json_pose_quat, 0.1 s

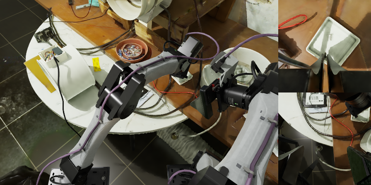R 195 -207 210, 66 56 -51, 65 -76 0, 87. L 427 -195 36, 60 -25 -76, -40 -92 -2, 5. Camera -118 5 697, 56 -2 -83, -3 -100 0
{"right": {"position": [0.195, -0.207, 0.210], "rotation": [0.173, -0.814, -0.299, -0.466], "gripper": 0.087}, "left": {"position": [0.427, -0.195, 0.036], "rotation": [0.063, 0.918, -0.192, 0.342], "gripper": 0.005}}

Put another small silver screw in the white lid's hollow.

{"right": {"position": [0.194, -0.206, 0.210]}, "left": {"position": [0.444, -0.207, 0.045], "rotation": [0.070, 0.904, -0.171, 0.385], "gripper": 0.000}}
